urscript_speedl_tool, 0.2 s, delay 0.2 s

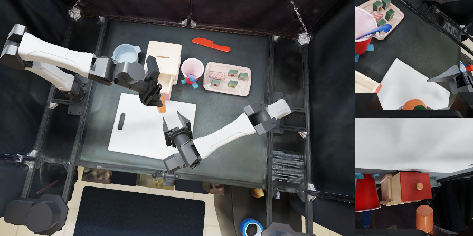R -19 814 200, -37 50 78, -92 -9 -37, 59. L -67 793 254, 78 61 -11, 23 -45 -87, 33. Camera 954, 1 97 23, 100 -1 0

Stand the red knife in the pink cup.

speedl(in_tool([-0.048, -0.080, -0.006, 0.02, 0.16, 0.42]), a=5) # right
rq_move(50) # right
speedl(in_tool([-0.023, -0.102, -0.094, 0.13, -0.02, 0.15]), a=5) # left
rq_move(255) # left
